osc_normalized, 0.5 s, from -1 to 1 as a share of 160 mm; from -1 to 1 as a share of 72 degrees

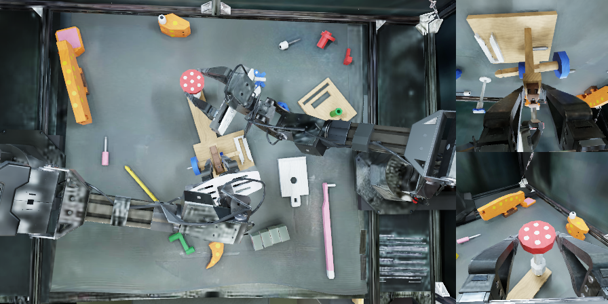R 196 41 151, 44 87 -21, 88 -46 -5, 51. L 27 -8 114, 48 13 -87, -30 95 -2, 22. Camera 10 10 846, 5 -6 -100, 1 -100 6

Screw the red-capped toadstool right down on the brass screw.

[0.009, 0.009, -0.005, 0.023, -0.011, 0.010, -1.00, 0.000, 0.000, 0.003, 0.000, 0.000, 0.000, 1.00]
